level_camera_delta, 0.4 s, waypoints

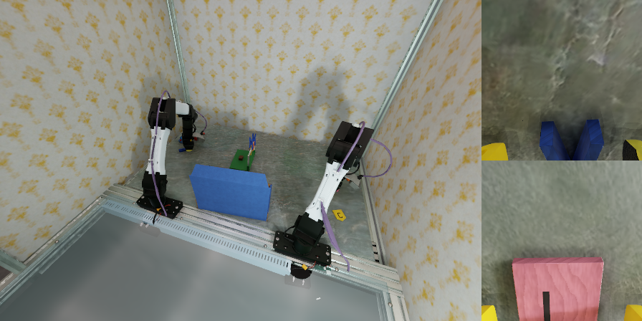R 451 693 653, -2 100 -2, -57 -3 -82, 65. L -322 691 966, -13 99 -5, 30 -1 -95, 56. Camera 710, 0 64 77, 100 0 0

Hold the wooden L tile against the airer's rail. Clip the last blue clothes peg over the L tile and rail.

R500507500501500499501 L503505499501499499501
